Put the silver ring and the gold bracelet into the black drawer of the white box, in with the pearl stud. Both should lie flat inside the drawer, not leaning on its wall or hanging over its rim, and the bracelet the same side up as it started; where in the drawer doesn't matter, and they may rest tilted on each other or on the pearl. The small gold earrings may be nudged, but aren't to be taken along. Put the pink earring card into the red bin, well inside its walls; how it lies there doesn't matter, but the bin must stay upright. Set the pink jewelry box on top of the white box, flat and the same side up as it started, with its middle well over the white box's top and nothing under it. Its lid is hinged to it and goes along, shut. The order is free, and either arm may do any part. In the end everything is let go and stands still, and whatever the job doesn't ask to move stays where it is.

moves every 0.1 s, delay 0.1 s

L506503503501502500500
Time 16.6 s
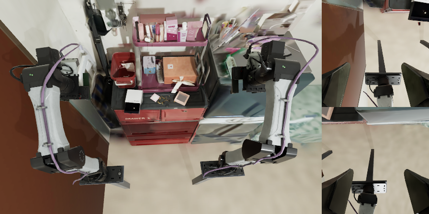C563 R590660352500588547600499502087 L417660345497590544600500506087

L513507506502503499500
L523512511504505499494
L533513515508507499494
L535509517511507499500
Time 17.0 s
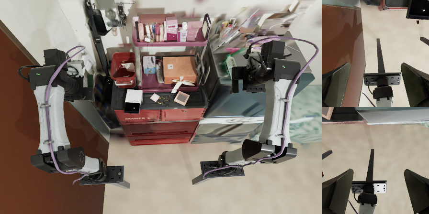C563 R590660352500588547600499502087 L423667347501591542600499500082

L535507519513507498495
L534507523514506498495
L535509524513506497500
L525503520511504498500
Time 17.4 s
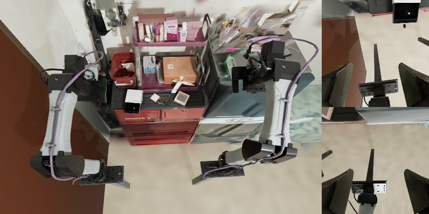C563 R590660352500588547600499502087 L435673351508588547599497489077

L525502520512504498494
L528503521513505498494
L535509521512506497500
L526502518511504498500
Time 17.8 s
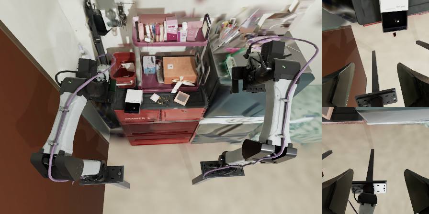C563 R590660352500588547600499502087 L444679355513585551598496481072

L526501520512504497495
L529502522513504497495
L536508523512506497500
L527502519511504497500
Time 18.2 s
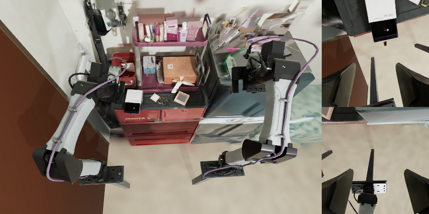C563 R590660352500588547600499502087 L453683358519581555596496474068

L527502522511504497495
L529507524511505497495
L537513525511507497500
L529510521508505497500
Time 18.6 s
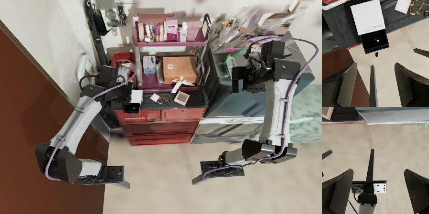C563 R590660352500588547600499502087 L462687362525577559594496466064

L529508523509505497495
L532507525511505496495
L539512525511508496500
L530509520509506497500
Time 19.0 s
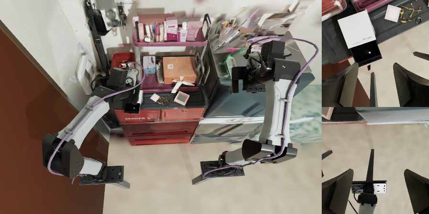C563 R590660352500588547600499502087 L471692366531573561591496459059

L531507522510506497494
L534506524511507496494
L541510525511509496500
L531508520509507497500
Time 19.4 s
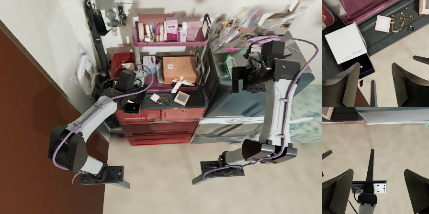C563 R590660352500588547600499502087 L480697371536569563588496453054

L532507520510507497490
L535506521511508497490
L542511524512510497494
L532509518509509498500
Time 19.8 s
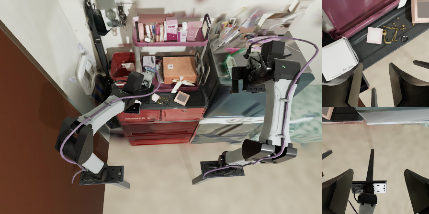C563 R590660352500588547600499502087 L490703375541565564585497448045

L530509519510509497500
L532509521512510496500
L537515522512512496500
L531514515510511497500
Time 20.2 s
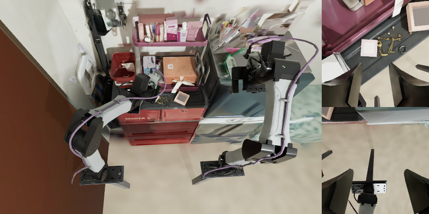C563 R590660352500588547600499502087 L497709380546561565582500443045

L524513512506509498500
L520508512503506499500
L519510512501505499500
L517503511502505499500
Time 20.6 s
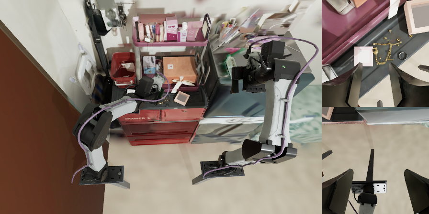C563 R590660352500588547600499502087 L500718382547562562580500440045

L515499509502504499500
L514496509503504498500
L514498509502504498500
L513501508501504499500
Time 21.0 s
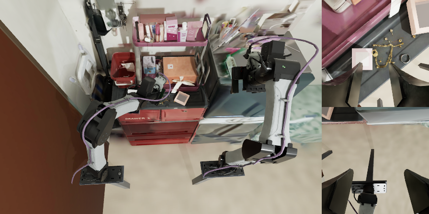C563 R590660352500588547600499502087 L501720383547564561580500439045

L513500509501504499500
L512497508502504499500
L511498506502504499500
L509500506501504499500
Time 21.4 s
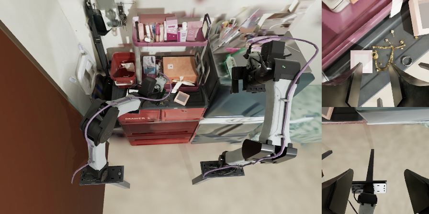C563 R590660352500588547600499502087 L501722384546565561579500439045

L509500506501504499500
L510497506502504499500
L509494506502504499500
L509492506503504498500
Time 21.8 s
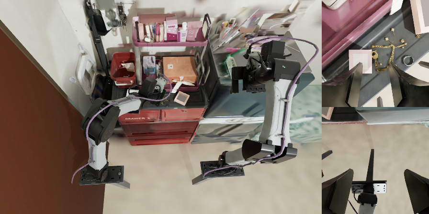C563 R590660352500588547600499502087 L501724384546566560579500439045

L509492506502504498500
L509493506502503498500
L509493506502503498500
L509493506502503499500
L508493506502503499500
L508494506502503499500
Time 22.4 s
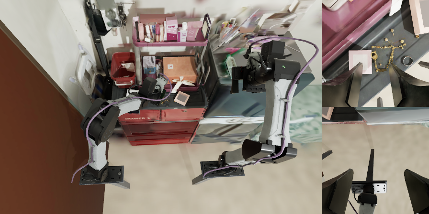C563 R590660352500588547600499502087 L502723384547565560579500439045

L508495505502503499500
L508495505502503499500
L508495505502503499500
L508495505502503499500
L508495505502503499500
L507495504502503499500
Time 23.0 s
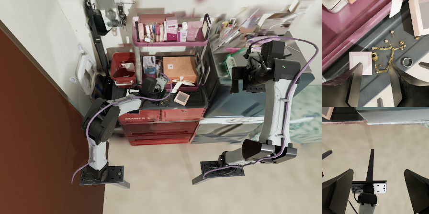C563 R590660352500588547600499502087 L502723385547565560579500438045

L505497502
L504498500
L504498500
L503498501
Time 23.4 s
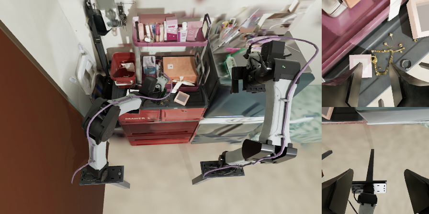C563 R590660352500588547600499502087 L503723385548564560578500437045

L503498501
L503499500
L503498500
L503498501
L503498501
L503499500
L505500499
L507501497499501500500
L508502496
L508503495499502500500
L507504494
L505504495
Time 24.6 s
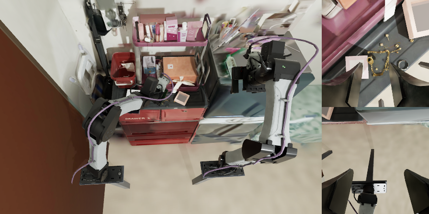C563 R590660352500588547600499502087 L505723384549564559577500436045

L504503496
L502503497
L501503498
L501503498
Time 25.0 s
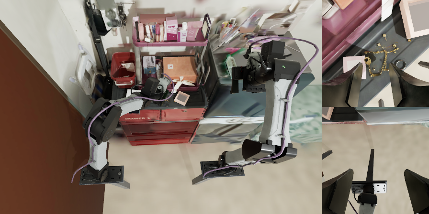C563 R590660352500588547600499502087 L506723384549565558576500435045

L501503498
L501503498
L501503498
L501502498
L501502498
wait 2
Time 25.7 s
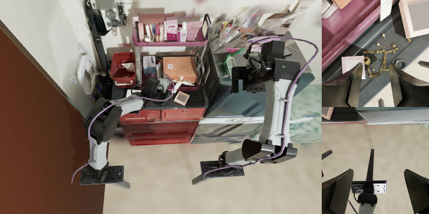C563 R590660352500588547600499502087 L506724383549565558576500435045

hold
L499504499498499501500
L499507498
L499508498497499501500
L499509498497499501500
L499508498497499501500
L499507498
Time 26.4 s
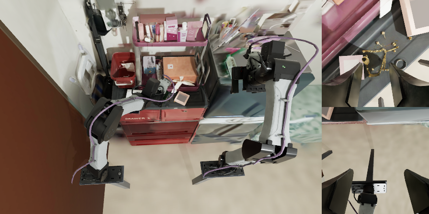C563 R590660352500588547600499502087 L506727383549567557576500435045

L499506499
L499507498498499501500
L499506498
L498508498497499501500
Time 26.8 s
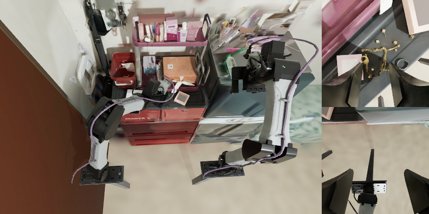C563 R590660352500588547600499502087 L506728383548567556576500435045

L498510498497499502500
L498510498497499502500
L500500500500500500500
L500500500
hold
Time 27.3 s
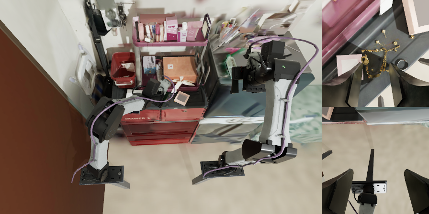C563 R590660352500588547600499502087 L506728383548567556576500435045

hold
L499502499
L499503498499500501500
L499503498
L498502498
L499502498499500501495
L499502498499500501495
L499503498499500501491
L498503498498500501491
L498503497498500501491
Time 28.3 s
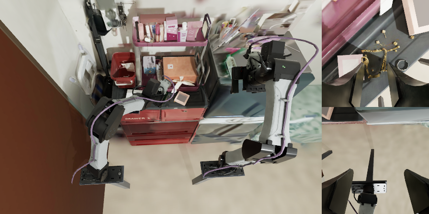C563 R590660352500588547600499502087 L506728383548567556576500435034

L498503497498500501491
L499503497498500501491
L498503498498500501491
L498502498498500501491
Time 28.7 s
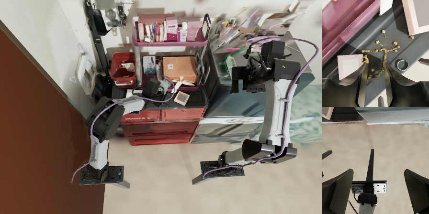C563 R590660352500588547600499502087 L506728383548567556576500435027

L498502498499500501495
L499502497498500501495
L499502498499500500495
L500500499500500500506
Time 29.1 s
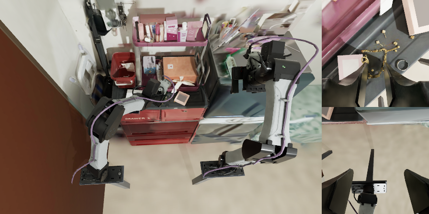C563 R590660352500588547600499502087 L506728383548567556576500435027

L500501499
L500501499
L500501499
hold
L499492499501500499500
L499484499503500498500
L499462498507500496500
L498441497511500493500
L492421495515499490500
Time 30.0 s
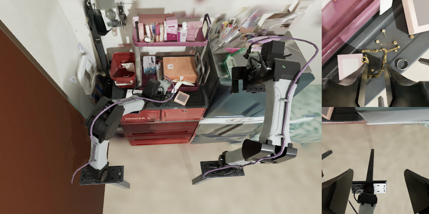C563 R590660352500588547600499502087 L505726382549566557576500435027

L486410496518497488500
L473431493513492491500
L462457492507487494500
L456479492502484497500
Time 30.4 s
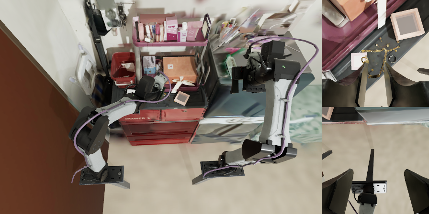C563 R590660352500588547600499502087 L502705378554554565577501436027

L448490494499481499500
L444490494499479499500
L443490492499479499500
L442493490499479499500
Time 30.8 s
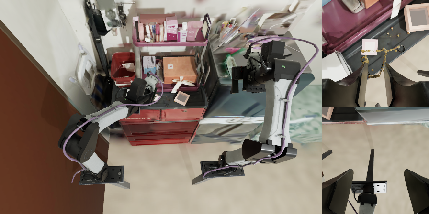C563 R590660352500588547600499502087 L489705375544555571585500448027

L443497488498479500500
L443500487497479500500
L448504487497480500500
L454507489497481500500
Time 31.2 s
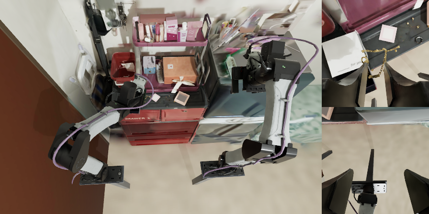C563 R590660352500588547600499502087 L475706372532557576593498462027

L461508490498483500500
L469505492499486500500
L473503494500488500500
L477499497501489500500
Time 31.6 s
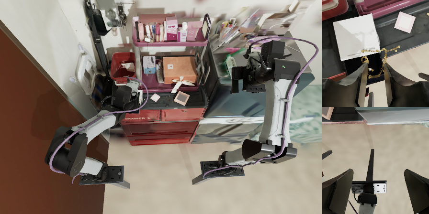C563 R590660352500588547600499502087 L468711369524561576596498472027

L478499498502489500500
L480498499502489499500
L480497499503490499500
L482493502504491499500
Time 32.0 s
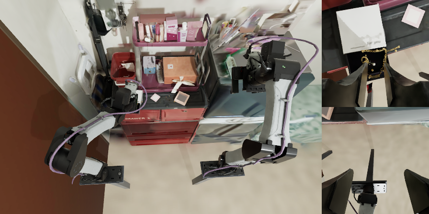C563 R590660352500588547600499502087 L465714368520563575597498476027

L483493502504491499500
L484493503505491499500
L485492503505492499500
L486491504505492499500
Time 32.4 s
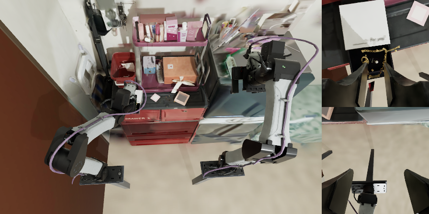C563 R590660352500588547600499502087 L464716367517564575598498479027

L487489505505493499500
L487488505505493499500
L488489505505494499500
L488489505505494499500
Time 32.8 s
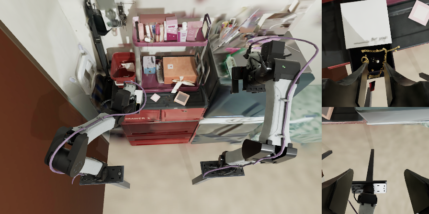C563 R590660352500588547600499502087 L464716367517563575598498480027

L488489504505494499500
L488489504505494499500
L488489504505494499500
L488489504505494499500
L488489504505494499500
L488489504505494499500
L488489504504494499500
L490489504504495499500
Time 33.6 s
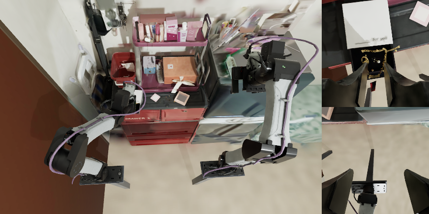C563 R590660352500588547600499502087 L463716367516563576598498481027

L492490504504496499500
L493490503504496499500
L493490503504496499500
L493491503503496499500
L493491503503497500500
L493491503503497500500
L493491503503497500500
L493491503503497500500
L493491503503497500500
L494492502503497500500
L496494501502498500500
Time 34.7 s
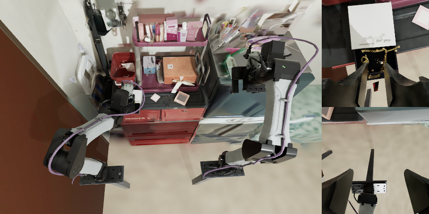C563 R590660352500588547600499502087 L461714368514561578599498484027

L498498500
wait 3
L498502500
L498504500
L497507500498500500500
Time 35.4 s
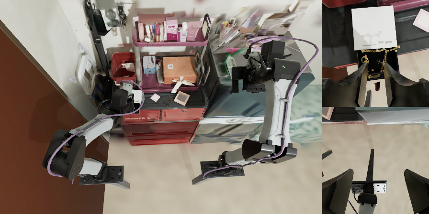C563 R590660352500588547600499502087 L460713368513560579599499485027

L497510500497500501500
L498513500496500501500
L499515499496501501500
L500516499496501501500
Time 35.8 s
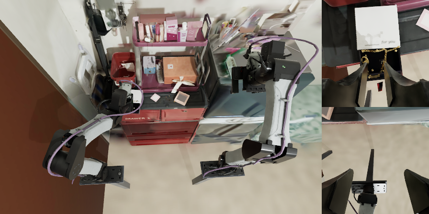C563 R590660352500588547600499502087 L459714369512561578599499486027

L500516499495501501500
L501517499495502501500
L501517498495502501500
L501517498495502501500
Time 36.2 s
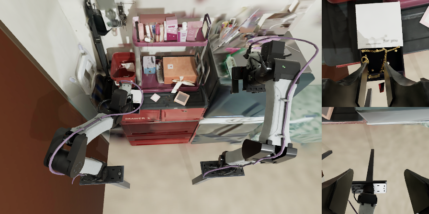C563 R590660352500588547600499502087 L458716369511563577599499487027

L502515498496502501500
L503514498496502501500
L503513498496502501500
L503512498497502501500
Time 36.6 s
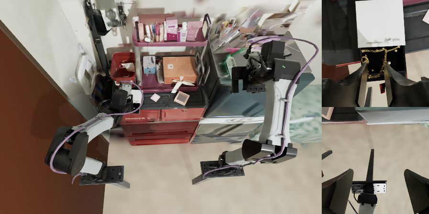C563 R590660352500588547600499502087 L458718368511564576599500487027

L503511498497502501500
L503510498497502501500
L503510498497502501500
L503510498497502501500
L503511498497502501500
L503510498497502501500
L503509499497502500500
